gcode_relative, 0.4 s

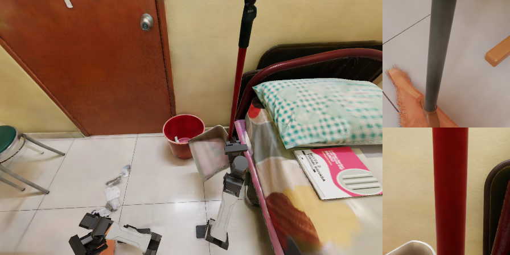R 362 -337 544, 99 2 16, -1 -99 16, 16. L -61 373 218, -58 53 -61, 69 73 -2, 58. Camera -86 -115 1209, 62 -3 -78, -5 -100 0

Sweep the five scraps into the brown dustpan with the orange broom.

T1 G91 G1 X-12.3 Y-6.6 Z-57.8 A0.4 B2.9 C0.2 S0.0
T2 G91 G1 X-0.4 Y-0.1 Z-0.3 A0.0 B-0.1 C-0.2 S57.9
